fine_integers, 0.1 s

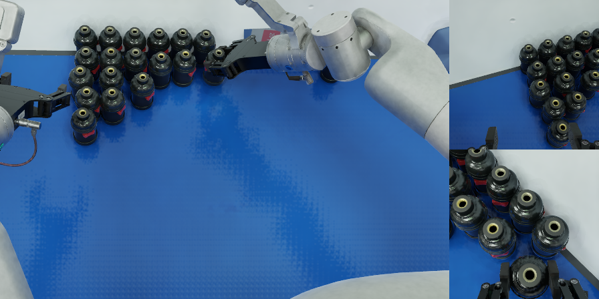R 603 47 71, 45 55 -70, 78 -63 0, 36. L 463 333 177, 78 -20 -59, -24 -97 2, 71. Camera -1 203 857, 47 -17 -87, -8 -99 15
60319,4748,7055,-23750,-11284,-9866,3603,46294,33250,17661,26742,-3129,13617,7060

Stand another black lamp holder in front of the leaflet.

59228,-196,7462,-24346,-10387,-10117,2518,46294,33250,17661,26742,-3129,13617,7060
